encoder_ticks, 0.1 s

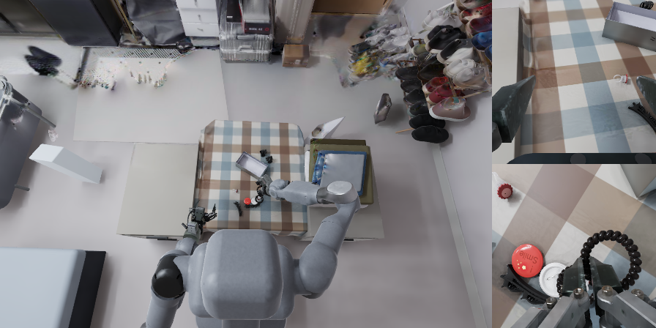R joints 5 56 -92 82 97 -21 13, 420 -87 56, 16 29 -94, 63 -77 -13, 8. L joints 111 -73 -27 -124 -9 13 -1, 311 201 230, 82 -15 -55, -17 -99 1, 88. Camera 63 1 1528, 34 0 -94, 3 -100 1
2108,2686,1003,2984,3154,1813,2191,8,3311,1222,1736,637,1945,2198,2034,88

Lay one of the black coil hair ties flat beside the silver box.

2103,2673,1025,2931,3200,1810,2167,0,3311,1222,1736,637,1945,2198,2034,88
